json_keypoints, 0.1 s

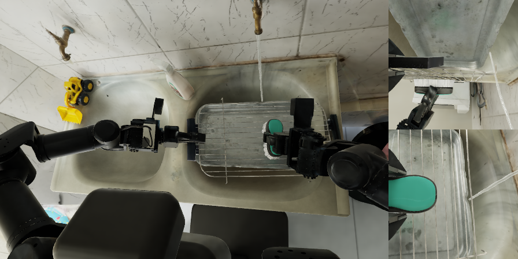R 347 -211 99, 42 35 -84, 6 -93 -36, 49. L 331 24 128, 5 -90 -43, 3 -43 90, 15. Camera 145 -196 867, 27 30 -91, 8 -95 -29
{"right": {"points": [296.6, -252.3, 200.1, 344.8, -178.3, 111.8, 349.1, -243.0, 87.1]}, "left": {"points": [325.7, 132.7, 178.8, 331.6, 16.9, 143.4, 330.7, 31.7, 111.9]}}

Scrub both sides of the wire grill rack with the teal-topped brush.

{"right": {"points": [295.6, -217.5, 211.5, 343.7, -160.7, 116.7, 346.5, -180.4, 108.8]}, "left": {"points": [325.7, 132.8, 178.7, 331.4, 20.2, 136.5, 330.9, 28.7, 118.4]}}
